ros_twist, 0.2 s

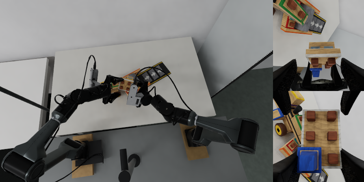R 256 -13 207, 79 40 -46, 59 -31 75, 63. L 250 66 233, 39 -71 -58, 58 -31 76, 83. Camera -46 -5 908, 37 -2 -93, -9 -100 -2

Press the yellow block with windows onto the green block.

right_twist: {linear: {x: 0.000, y: 0.000, z: 0.000}, angular: {x: 0.02, y: -0.01, z: 0.01}}
right_gripper: {position: 0.022}
left_twist: {linear: {x: 0.001, y: 0.000, z: -0.002}, angular: {x: -0.02, y: 0.04, z: 0.00}}
left_gripper: {position: 0.083}
